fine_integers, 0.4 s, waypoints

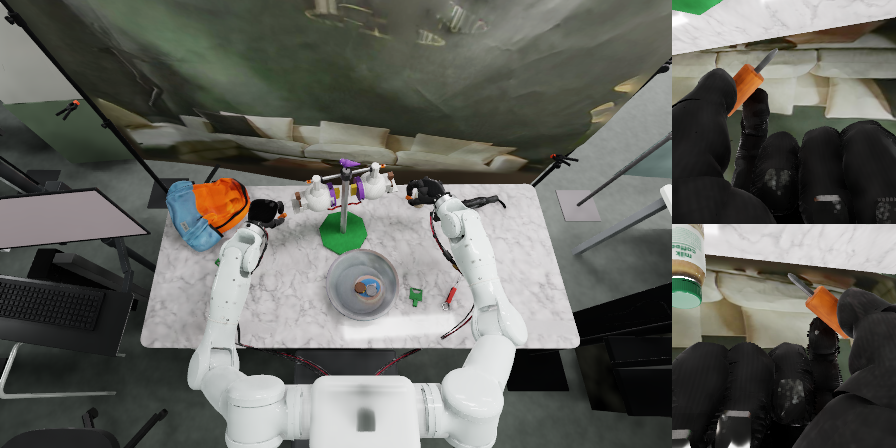R 652 -212 260, -2 67 -74, -99 9 10, 11, tips -15 -155 177, -14 -165 171, -14 -128 91, -2 -131 77, 6 -133 70. L 582 229 263, 16 -63 -76, 98 21 3, 11, tips -25 154 192, -10 160 186, -29 126 96, -17 127 82, -2 122 75. Camera 47 55 1313, 43 -1 -90, -1 -100 0
65167,-21186,25977,-16998,19273,7518,1129,-1528,-15520,17737,-1371,-16471,17063,-1359,-12800,9110,-204,-13102,7710,608,-13264,7035,58236,22918,26281,15964,19456,-5515,1138,-2509,15408,19160,-1041,15959,18563,-2889,12619,9637,-1713,12705,8175,-214,12230,7484

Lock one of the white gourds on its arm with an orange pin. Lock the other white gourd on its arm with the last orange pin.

65926,-16604,40605,-15026,14915,11003,0,-1533,-15516,17740,-1376,-16480,17069,-1361,-12801,9106,-209,-13105,7702,608,-13264,7034,58803,20858,40922,12536,16172,-8072,0,-2514,15406,19161,-1045,15968,18570,-2890,12620,9636,-1714,12705,8173,-215,12230,7482
